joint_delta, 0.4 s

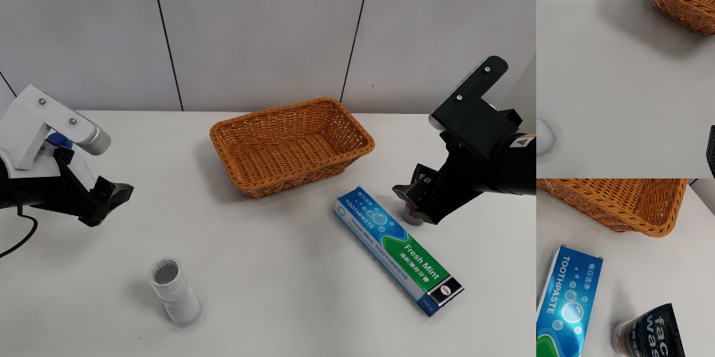R joints 13 66 -32 6 15 -44, 297 -228 207, 67 22 -71, 62 -68 38, 96. L joints -19 63 -30 -8 18 22, 277 215 207, 66 -25 -70, -48 -86 -14, 96. Camera -8 -8 531, 65 -1 -76, 0 -100 1

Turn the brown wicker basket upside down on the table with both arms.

R513664377518482361499 L474669390472461581499
